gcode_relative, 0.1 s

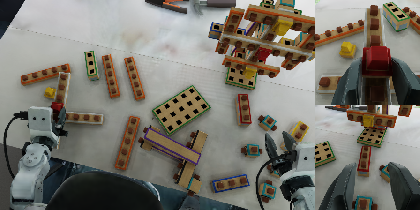R 296 -279 142, 90 29 -32, 30 -95 -1, 39. L 251 297 80, 90 23 -37, 19 -97 -14, 31. Camera 90 -33 687, 37 9 -92, 24 -97 0

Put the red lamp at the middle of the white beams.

T1 G91 G1 X0.0 Y0.0 Z0.0 A0.0 B0.0 C0.0 S39.1
T2 G91 G1 X0.2 Y-1.9 Z-2.0 A0.1 B-0.2 C-0.5 S0.0
